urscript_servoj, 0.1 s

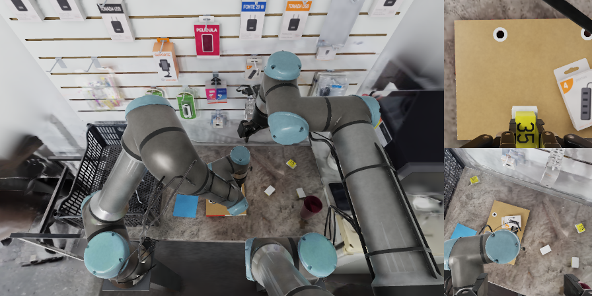R joints 92 -115 112 -94 -88 -196, 340 -151 526, 12 4 -99, 31 -95 0, 88. L joints 27 -51 118 -156 -90 26, 355 -101 80, 0 -1 -100, 100 1 0, 24. Camera -128 -32 1162, 55 0 -83, 0 -100 0
servoj([1.6054, -2.0042, 1.9500, -1.6359, -1.5364, -3.4202]) # right
rq_move(0) # right
servoj([0.4749, -0.8981, 2.0532, -2.7273, -1.5748, 0.4597]) # left
rq_move(185) # left

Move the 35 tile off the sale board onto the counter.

servoj([0.4755, -0.7843, 1.8286, -2.6160, -1.5748, 0.4666]) # left
rq_move(255) # left
